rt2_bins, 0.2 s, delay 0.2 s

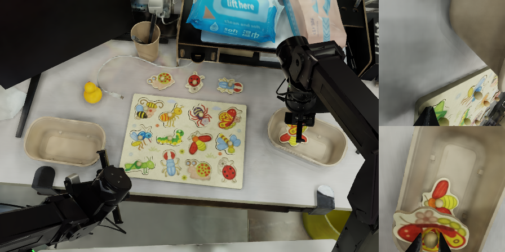R 357 -259 92, 0 -23 -97, -99 13 -4, 11. L 235 147 19, 63 -14 -76, 77 17 61, 0. Camera -3 -2 850, 40 -1 -91, 3 -100 2

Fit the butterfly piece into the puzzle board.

0 128 128 128 128 128 128 255 128 128 128 128 128 128 255
